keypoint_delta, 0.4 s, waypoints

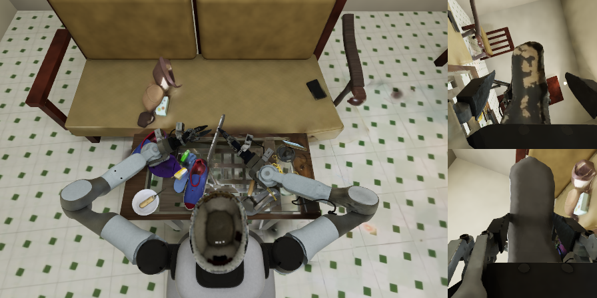R -7 924 537, -72 -14 68, 12 94 32, 54. L -61 928 553, 92 -22 32, -12 -94 -32, 88. Camera 1147, 1 90 43, 100 -1 0

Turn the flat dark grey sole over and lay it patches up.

R500500500502516505498485495 L554486516503507499501499496
